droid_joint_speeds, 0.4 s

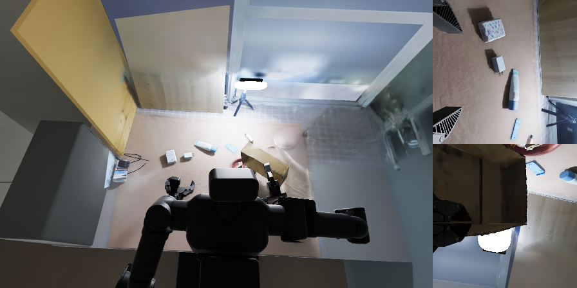R joints -7 -75 87 -146 57 72 -27, 335 -202 248, 97 23 -8, 4 19 98, 4. L joints 57 15 4 -143 12 26 3, 275 234 101, 81 -9 -57, -12 -99 -1, 108. Camera -142 39 1366, 45 2 -89, 6 -100 1

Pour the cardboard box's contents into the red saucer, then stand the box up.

[-0.06, -0.70, -0.63, -0.05, -2.36, -1.42, -1.06, 1.00, 0.00, 0.00, 0.00, 0.00, 0.00, 0.00, 0.00, 0.00]
